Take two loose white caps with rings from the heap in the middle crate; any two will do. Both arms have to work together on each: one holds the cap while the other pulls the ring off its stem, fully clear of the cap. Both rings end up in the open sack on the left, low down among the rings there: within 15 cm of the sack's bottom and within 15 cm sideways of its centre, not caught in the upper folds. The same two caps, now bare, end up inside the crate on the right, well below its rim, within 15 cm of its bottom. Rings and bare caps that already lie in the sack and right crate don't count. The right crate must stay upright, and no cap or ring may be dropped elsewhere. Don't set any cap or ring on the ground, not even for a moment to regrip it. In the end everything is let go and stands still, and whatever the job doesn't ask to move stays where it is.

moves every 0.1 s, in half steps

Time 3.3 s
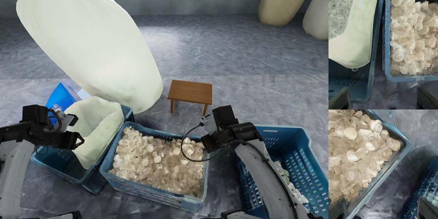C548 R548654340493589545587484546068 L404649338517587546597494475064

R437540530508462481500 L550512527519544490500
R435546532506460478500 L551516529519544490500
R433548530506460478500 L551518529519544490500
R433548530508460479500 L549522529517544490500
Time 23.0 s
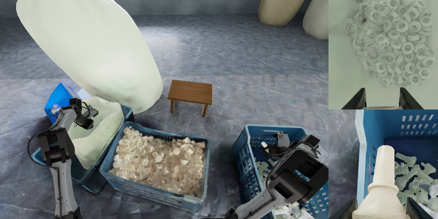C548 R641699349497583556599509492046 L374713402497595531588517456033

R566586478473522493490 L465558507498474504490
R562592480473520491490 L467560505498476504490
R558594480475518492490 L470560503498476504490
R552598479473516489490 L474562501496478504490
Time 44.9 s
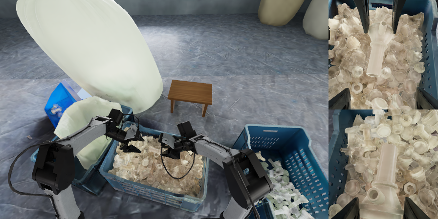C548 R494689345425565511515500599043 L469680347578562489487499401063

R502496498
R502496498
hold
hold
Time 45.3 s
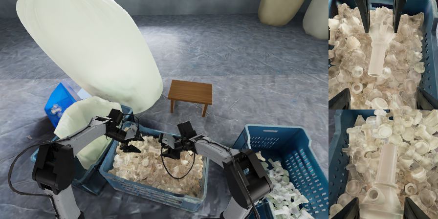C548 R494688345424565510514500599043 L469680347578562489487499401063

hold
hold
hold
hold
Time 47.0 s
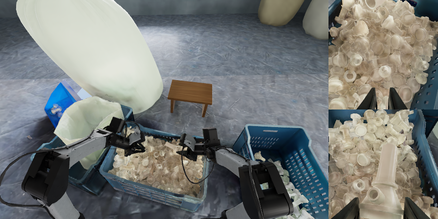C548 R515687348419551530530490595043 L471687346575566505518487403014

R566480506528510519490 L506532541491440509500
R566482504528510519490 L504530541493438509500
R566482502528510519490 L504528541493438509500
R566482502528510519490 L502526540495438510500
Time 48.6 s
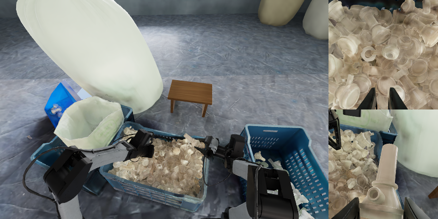C548 R539679352418523553546470584043 L480706354531585542594478474014

R497520490490502503490 L486560525488436517500
R499520492490502503490 L484566523488436517500
R499520492490502503490 L486576521488436517500
R499520492490502503490 L486582521488436517500
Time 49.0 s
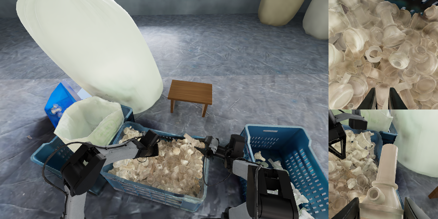C548 R539679352418523553546470584043 L482712357519589542598481498014

R499520492490502503490 L481564514492452515500
R499520492490502503490 L479560512492456517500
R499520492492502503490 L479554510494460518500
R499516494494502501490 L485550515496464516500
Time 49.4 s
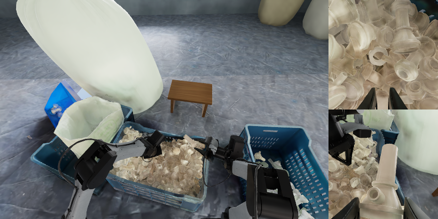C548 R539682351418524552546474585043 L483720359507592539597484521014

R500508498 L481554506496468516500
L476552502494472518500
L477546506496474516500
L479540506498478516500
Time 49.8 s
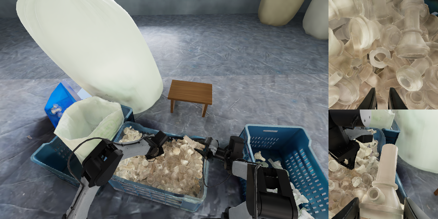C548 R539682351418524552546474585043 L484724360502593536594486532014

L478540504498480516500
L480540502498482518500
L480542502498482518500
L478540502498484516500
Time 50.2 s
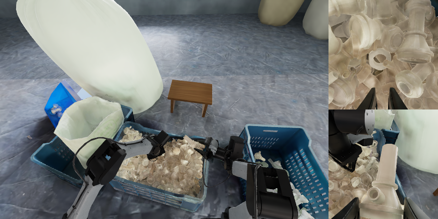C548 R539682351418523552546474585043 L485726361499594535592487538014

L476538500500486516500
L474532499500490516500
L476528502502492516500
L478526502502494516500
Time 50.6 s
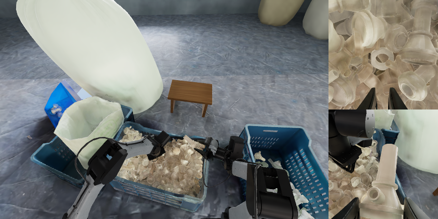C548 R539682351418524553547474584043 L484727361497594533590488541014

L478526502502496516500
L478528502502496516500
L476528502502496516500
L476528502503496514500
L478528502503496514500
L478528502503496514500
L476528502503496514500
L478528502503496514500
L478528502503496514500
L478528502503496514500
L478534504503496514500
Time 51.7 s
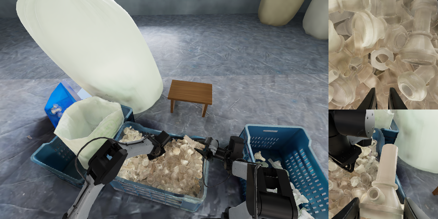C548 R539682351418524553547474584043 L484727361497594533590489541014

L477540506503496514500
L479544510503496512500
L485538515505496511500
L488532521505496509500
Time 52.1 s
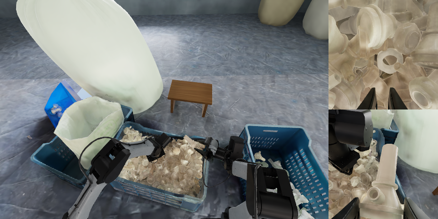C548 R539682351418524553547474584043 L483732360493595532591492542014

L488524521507498507500
L488524519507498507500
L486526517505498507500
L485530515505498509500
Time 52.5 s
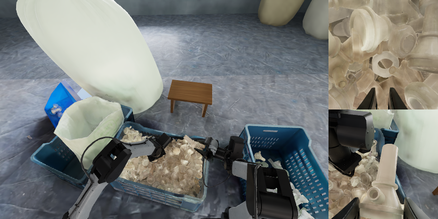C548 R539682351418524553547474584043 L484733361494594533590491542014

L485532513503498508500
L485526515505498509500
L486520517505498507500
L486514517505498507500
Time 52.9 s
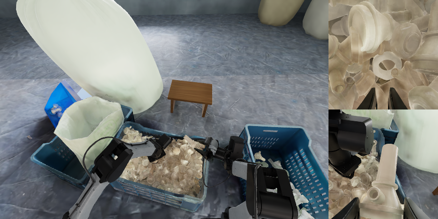C548 R539682351418524553547474584043 L484735361494594533590491542014

L485514515505498509500
L483514512505498509500
L483516512503498508500
L481516510503498508500
L481516510503498508500
L481516510503498508500
L481516510503498508500
L481516510503498508500
L481516510503498508500
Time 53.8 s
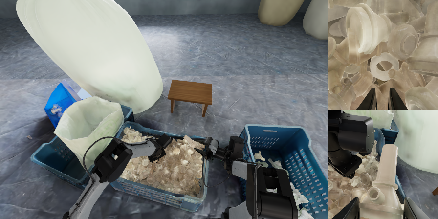C548 R539682351418524553547474584043 L484735362494594533590491542014

L481516510503498508500
L483514510503498508500
L487508509503498506500
L493502507
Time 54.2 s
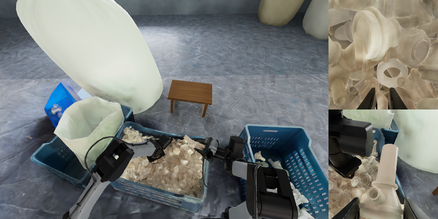C548 R539682351418524553547474584043 L482738362491594534590494543014

L497496506
L500498504
L500498504
L500498504
L500498504
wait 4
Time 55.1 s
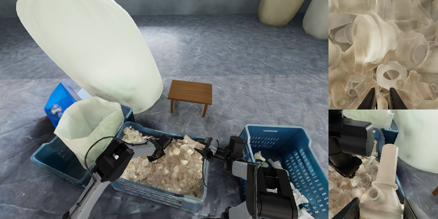C548 R539682351418524553547474584043 L482737363490593535590494542014

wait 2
L498504500
L496508502
L494512503
L493518505
L494516503
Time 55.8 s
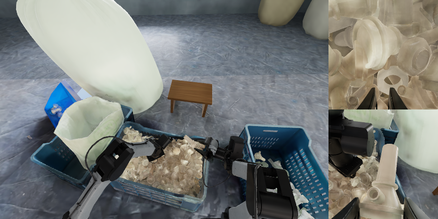C548 R539682351418524553547474584043 L481739364490593535590494543014

L496516504
L500516504
L500512504
L500508500
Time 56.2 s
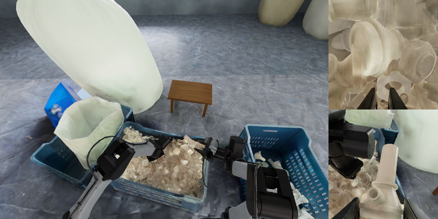C548 R539682351418524553547474584042 L481741365490593535590493543014

L498504498
L498502498
L498502498
L498502498
L498502496
L498504496
L498504496
L498504496
L498504496
L498504496
L498504496
L498506498
L498510500
L498514502
L496518504
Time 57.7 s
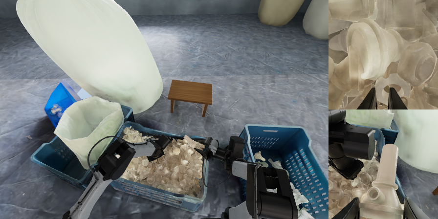C548 R539682351418524553547474584042 L481742365490593536590493542014

L496514502
L494508499
L496506496
L496506496
L496506496
L496506496
L496506496
L496506496
L496506496
L496506498
L498506498
L498504498
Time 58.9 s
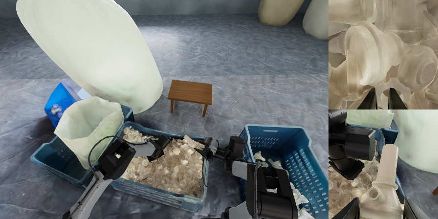C548 R539682351418524553547474584042 L481742366490593536590493542014

L498504498
L499502494
L499498492
L497500488
L498504484
L498504484
L496504483
L496504483
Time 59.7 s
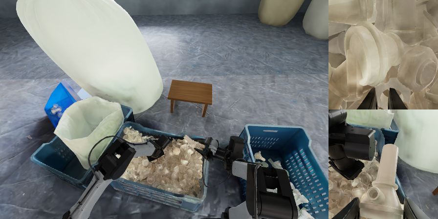C548 R539682351418524553547474584042 L481743366491593536590493542014

L496504483
L496504483
L496504483
L496504483
L497504486
L498504484
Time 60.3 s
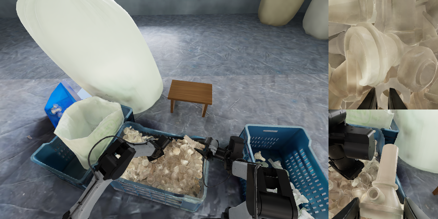C548 R539682351418524553547474584042 L481742366491593537590492542014

L498504484
L497504486
L497504486
L498504484
L498504484
L498504484
L500500484
L500496484498502502500
L500498480
L498502476
L498502476
L496502478
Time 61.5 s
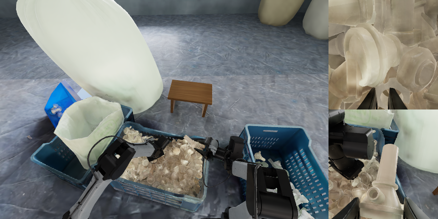C548 R539682351418524553547474584042 L481742367492592538590490542014

L494502477
L494502477496500504500
L494502483
L495500489496498502500
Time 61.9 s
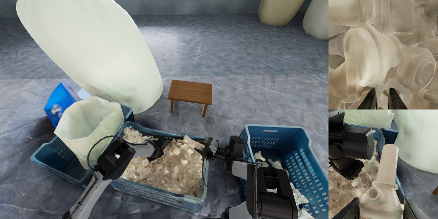C548 R539682351418524553547474584042 L481742367492592538590490542014

L495500487
L497500486
L500502484
L500500484
L500500484
L500500484
L500500484
L500500484
L497500486
L495500487
L495500489
L495502489
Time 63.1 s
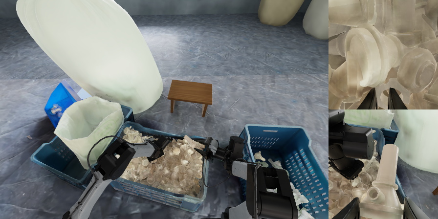C548 R539682351418524553547474584042 L481742367492592538590490543014

L495502489
L495502489
L495502487
L495502489
L495502489
L495502489
L495502489
L497492488494502503500
L499484488492502503500
L500476484492502503500
L502470480494502503500
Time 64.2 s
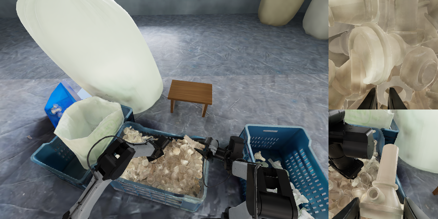C548 R539682351418524553547474584042 L481742366491592537590491543013

L502470480
L500472480
L502484484
L501494488
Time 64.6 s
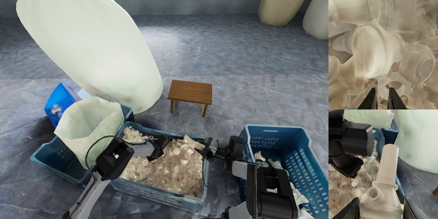C548 R539682351418524553547474584042 L481740366491593537590491544013

L501502492
L501508494
L500512496
L500516498
L500516498
L500516498
L500516498
L500516498
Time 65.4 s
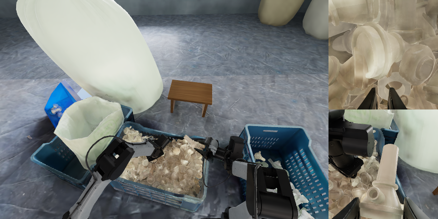C548 R539682351418524553547474584042 L481740366491593536590492544013

L500514498
L498510498
L498508498
L498506498
L496506498
L496506498
L496506498
L498506498
L496506498
L496506498
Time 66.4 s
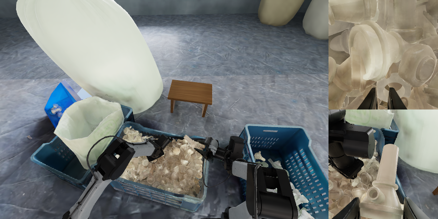C548 R539682351418524553547474584042 L481741366491593536590492543013

L496506498
L498506498
L498512496
L496518496
L496516496
L494518497
L492522497
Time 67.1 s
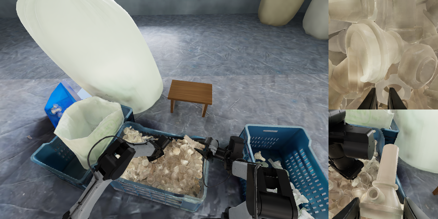C548 R539682351418524553547474584042 L481742366491593536590492543013

L492524497
L494524497
L494522495
L494522495
L495522493
L495520493
L495520493
L495520493
L495522493
L495520493
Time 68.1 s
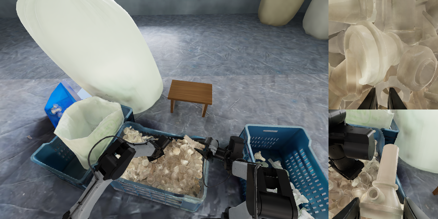C548 R539682351418524553547474584042 L481742366491593537590492543013

L495520493
L493520493
L493520493
L495520493
L497498492
L499476490
L498468482492500499509
L496462476486500497509
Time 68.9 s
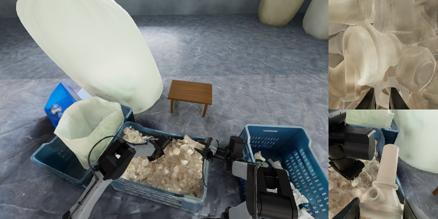C548 R539682351418524553547474584042 L482742367491593537590491543016

L495462473486500499506
L491466471488500499500
L490474475490500501496
L490480477490500503500
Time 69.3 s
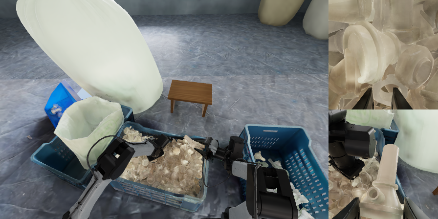C548 R539682351418524553547474584042 L482742366493593535590490543019

L490482477492500503500
L492486481492502503500
L492492483492502503500
L492496483492500503500
L491500485492500501500
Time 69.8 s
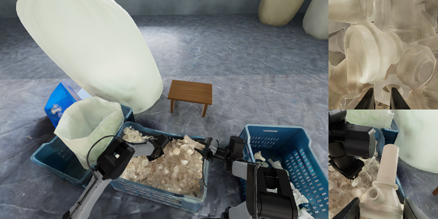C548 R539682351418524553547474584042 L481742366493594535590490543017

L491504487492500501500
L491504487492500501500
L493504485492500501500
L495504485492500501500
L495504485492500501500
L495504485492500503500
L493502485494500503500
L493502485494500503500
L491502487494500501500
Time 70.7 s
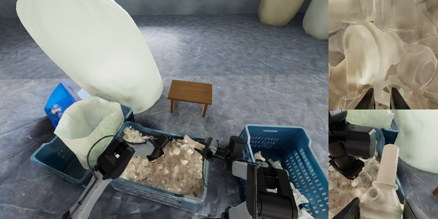C548 R539682351418524553547474584042 L481742366493594534590491542017

L491500487494500501500
L491500487494500501500
L493500485494500501500
L493502485494500501500
L493502485494500501500
L497484488484498502500
L501468490474498503500
L501460488466498503500
L501454488464496501500
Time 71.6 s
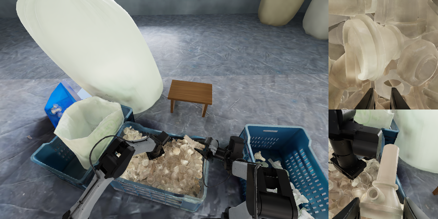C548 R539682351418524553547474584042 L482741364492597521590499543017

L501458490476498500500
L499462506490496497500
L498476516
L499484526506496497500
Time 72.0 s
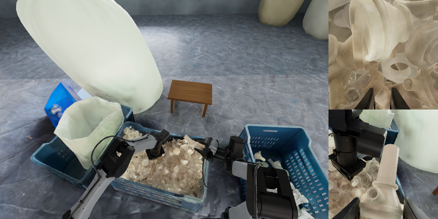C548 R539682351418524553547474584042 L482740361491599511590503543017

L499486526506496497500
L499492526508498499500
L499498528508498499500
L497500528508498499500
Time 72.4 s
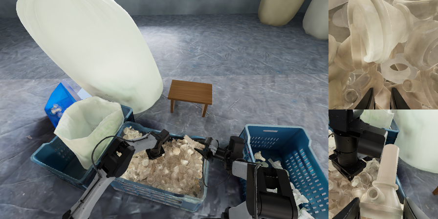C548 R539682351418524553547474584042 L482740361491599510590503543017

L497504528508498499500
L495508528508498499500
L495508528508498499500
L496506526508498499500
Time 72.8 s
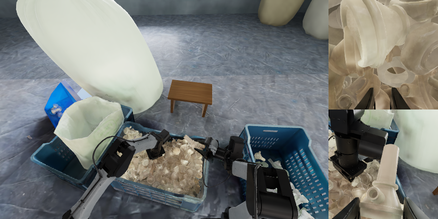C548 R539682351418524553547474584042 L483742362492599510590503543017

L494502524508496499500
L492496521508496501500
L492496521508498501500
L492496521508498501500
L492496521508496501500
L492496521508496501500
L492496521508496501500
L492496521508498501500
L492496519508498501500
L492496519508498501500
L492496519508498501500
L494480516512498499500
L497464510516498498500
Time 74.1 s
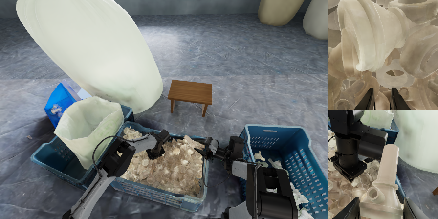C548 R539682351418524553547474584042 L483742362493599511590502543017

L495456512514498497500
L495450512510498501500
L493450509508498503500
L493450509508498505500
L493456509506498505500
L493462511506498505500
L493464511506498505500
L493468513506498505500
L493470513506498505500
L493474513506498505500
L493474513506498505500
L493474513506498505500
L493474513506498505500
L493474513506498505500
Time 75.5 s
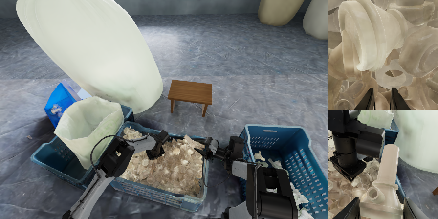C548 R539682351418524553547474584042 L483742362495599514590499543017

L493474513506498503500
L495476514506498503500
L495480512506500503500
L495478512506500503500
L495480512506498501500
L495480512506498501500
L495480512506498501500
L497480512506498501500
L495480512506498501500
L495480512506500501500
L495480512506500501500
L495480512506498501500
L493484513506498503500
L490490515508498505500
L490490515508498505500
L488492517508498505500
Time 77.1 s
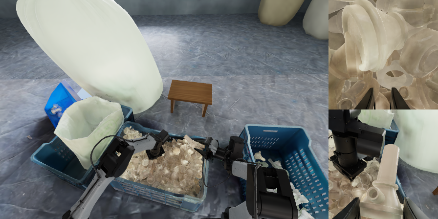C548 R539682351418524553547474584042 L482741363494599514590499543017

L486494519509498507500
L484494521509496507500
L484496523509496507500
L484496521509496507500
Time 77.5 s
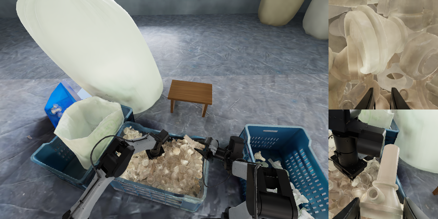C548 R539682351418524553547474584042 L482741363492598516590500543017

L486498519508498505500
L488498517506498505500
L488498517506498503500
L489500515506496503500
